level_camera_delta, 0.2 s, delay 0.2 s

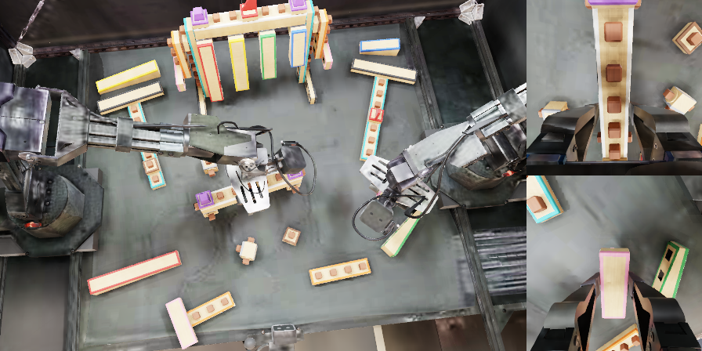R 254 859 247, 1 100 0, 81 -1 -59, 31. L -54 828 249, -2 100 -1, 31 0 -95, 31. Camera 910, -1 95 32, 100 1 0

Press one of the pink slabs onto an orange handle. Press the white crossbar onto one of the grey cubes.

R460464409500446502469 L443481577500503497469
